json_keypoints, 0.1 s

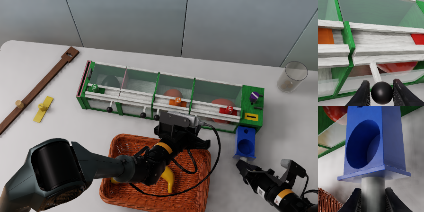R 264 -242 56, 64 52 -56, -5 -70 -71, 20. L 353 -93 93, 71 -49 -50, -30 -86 42, 18. Camera 20 -35 939, 41 5 -91, 12 -99 0
{"right": {"points": [187.2, -304.1, 123.8, 265.2, -227.5, 70.5, 263.3, -255.6, 42.2]}, "left": {"points": [267.7, -34.0, 152.0, 347.7, -109.4, 100.4, 359.1, -77.3, 84.7]}}

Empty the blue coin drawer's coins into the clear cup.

{"right": {"points": [189.7, -304.5, 124.4, 267.9, -232.8, 66.8, 266.7, -251.4, 48.0]}, "left": {"points": [267.8, -34.1, 151.8, 348.9, -106.8, 99.1, 358.3, -80.0, 86.0]}}
